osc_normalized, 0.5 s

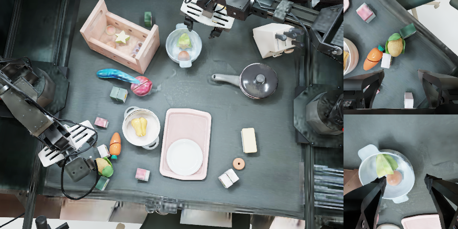R 217 -48 108, 4 5 -100, -28 -96 -6, 56. L -186 264 104, -21 -17 -96, -65 76 1, 61. Camera -229 14 939, 21 1 -98, 8 -100 1

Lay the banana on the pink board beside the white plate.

[0.296, -0.160, -0.040, -0.022, 0.019, -0.155, -0.77, -0.001, 0.006, 0.003, 0.000, 0.000, 0.000, -0.99]
